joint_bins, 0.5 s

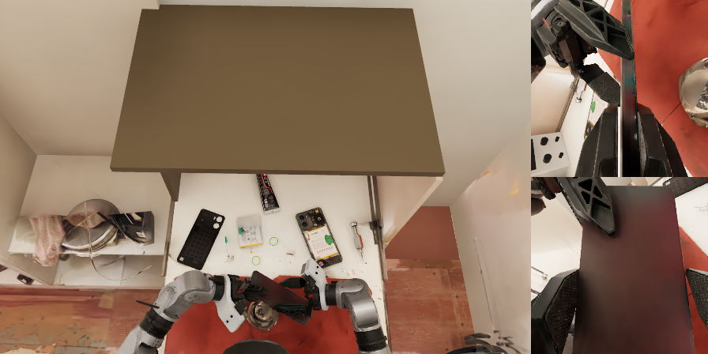R joints -27 -32 2 -10 29 61 71, 241 -42 102, 4 95 -30, 81 -21 -55, 74. L joints -37 44 -23 -10 7 -30 -65, 237 0 122, 4 -84 -54, -42 47 -78, 9. Camera 19 -3 1126, 46 0 -89, 1 -100 1

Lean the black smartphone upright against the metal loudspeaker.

129 127 126 127 130 128 128 255 128 128 128 127 126 131 126 0
